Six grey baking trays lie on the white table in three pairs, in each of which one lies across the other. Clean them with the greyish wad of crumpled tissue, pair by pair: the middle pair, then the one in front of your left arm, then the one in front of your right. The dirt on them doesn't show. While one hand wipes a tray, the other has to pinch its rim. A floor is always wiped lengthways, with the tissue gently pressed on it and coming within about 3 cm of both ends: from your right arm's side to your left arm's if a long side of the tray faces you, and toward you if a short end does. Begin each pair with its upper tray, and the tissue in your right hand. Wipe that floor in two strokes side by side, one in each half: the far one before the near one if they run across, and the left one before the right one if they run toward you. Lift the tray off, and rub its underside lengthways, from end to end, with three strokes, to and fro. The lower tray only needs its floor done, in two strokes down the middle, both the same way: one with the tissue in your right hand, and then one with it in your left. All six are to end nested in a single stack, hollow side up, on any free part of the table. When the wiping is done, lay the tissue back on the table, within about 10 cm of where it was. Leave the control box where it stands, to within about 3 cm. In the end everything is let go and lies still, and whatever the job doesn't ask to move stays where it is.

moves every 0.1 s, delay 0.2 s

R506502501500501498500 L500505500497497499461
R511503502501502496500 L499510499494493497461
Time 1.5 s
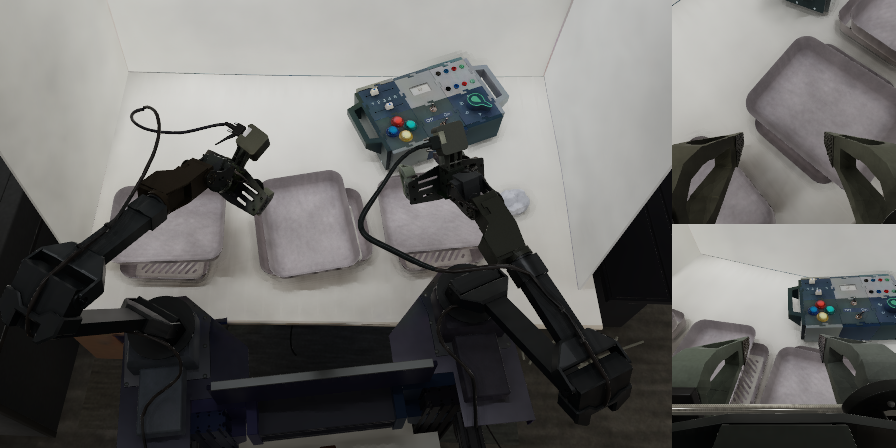C559 R537731426462550578408492461069 L458749421526588540425492565069

R526508505501507492500 L498522498486485494475
R537513507500509488500 L498531498480478491493
R550520510496512485500 L497539497475471490500
R556525511492513484500 L497543497473467490500
R556531511487512488500 L498541497473468491500
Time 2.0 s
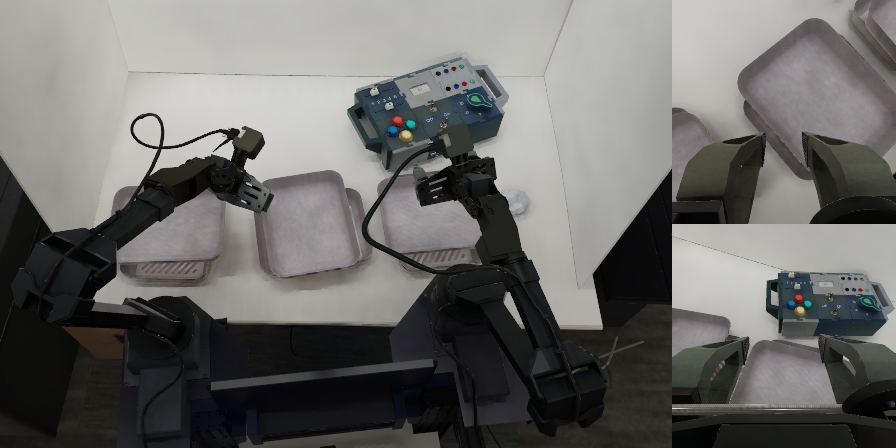C559 R547734428475553581406507466069 L457758420526593528413510548031

R553533510484510491500 L498538498475470492500
R555538511481507497500 L500527501481475493500
R557541513480504501500 L500520502485479495500
R559543514483503507500 L502512503491486496500
R557544514486501510500 L502507503494491497500
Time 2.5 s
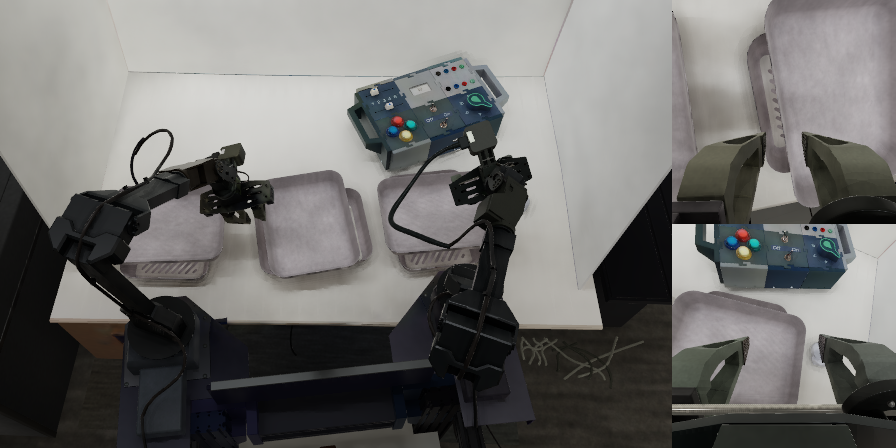C559 R569749432496572570406520474069 L455775418529596505404529500030

R554546515491498511500 L502502503498495498500
R553547515495496511500 L502498505
R545547514499497510500 L501497504
R538545512502499508500 L502497503
R527538510503500504500 L502496504
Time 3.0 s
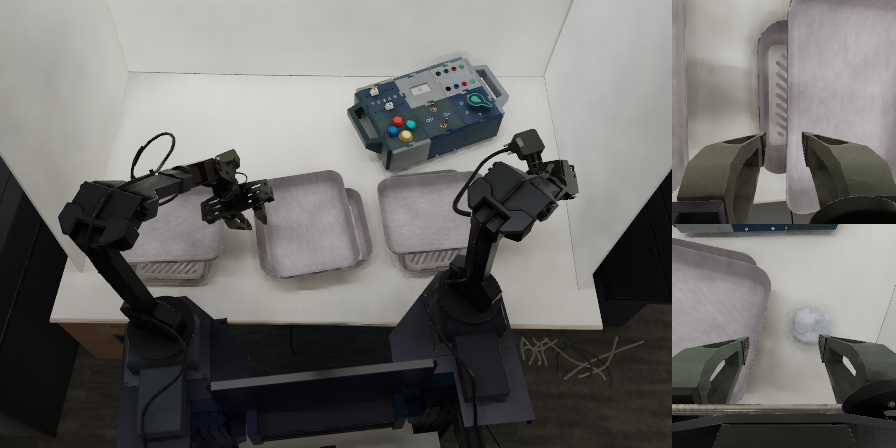C559 R596774436483585550406501467069 L455779417532595499406531483030

R521532509503501502500 L501497503
R513520507 L501498502
R509511506 L501498501
R505502505 L501498501
R504496505
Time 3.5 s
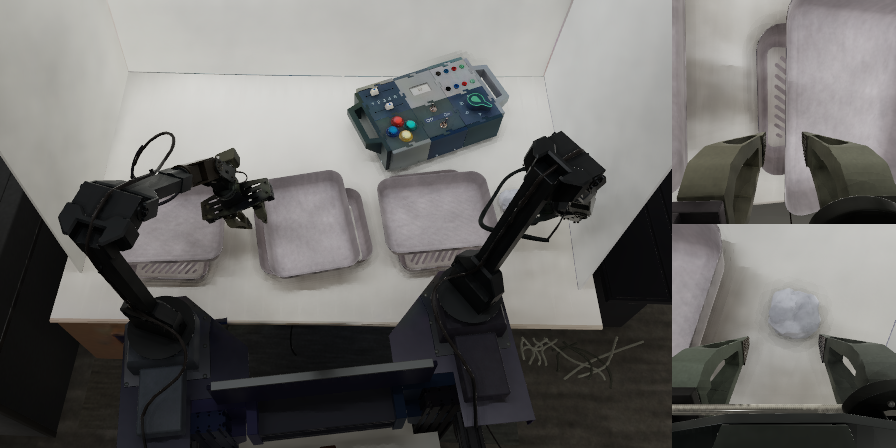C559 R605791438477583551406495465069 L455779418532595500407532483030

R503493505
R503492505
R502493505
R502493504
R501494504
R502494503
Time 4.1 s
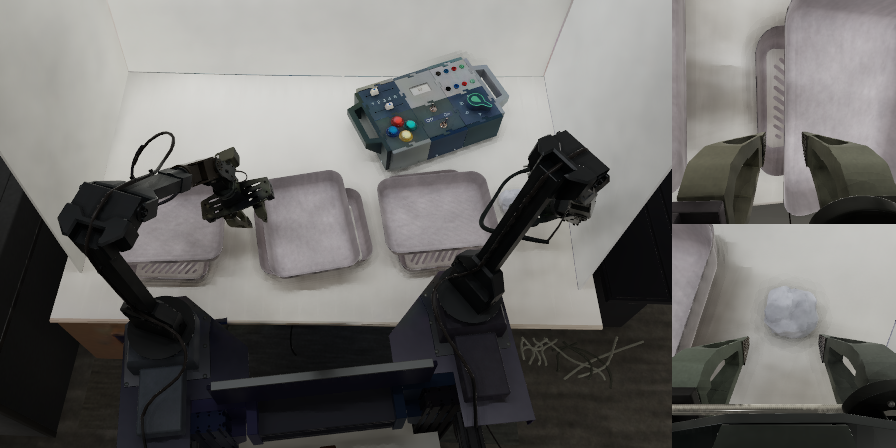C559 R606793439477583551406495466069 L455778418532595501407532483030

R501495502
R501497501
hold
hold
hold
